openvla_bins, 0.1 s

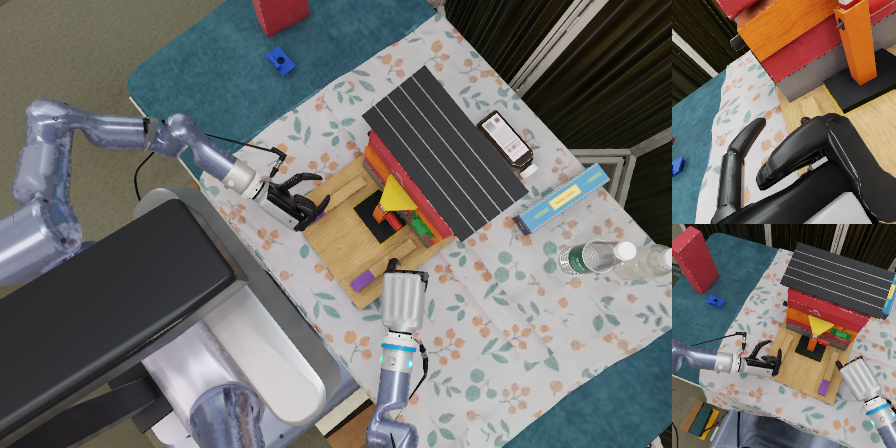R 134 109 1043, -6 -28 96, -12 -95 -29, 44, tips -36 62 130, -37 127 137, -33 84 80, -50 84 71, -68 90 65. L -26 -75 1048, 71 -50 50, 36 86 35, 35, tips 46 63 130, 50 119 136, 39 83 80, 54 85 69, 70 91 59. Camera 1108, 0 -16 -99

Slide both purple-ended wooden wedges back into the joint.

124 128 128 127 141 123 108 128 128 128 128 128 128 128 128 128 128 128 128 128 128 128 125 133 130 115 128 121 107 128 128 128 128 128 128 128 128 128 128 128 128 128 128 128
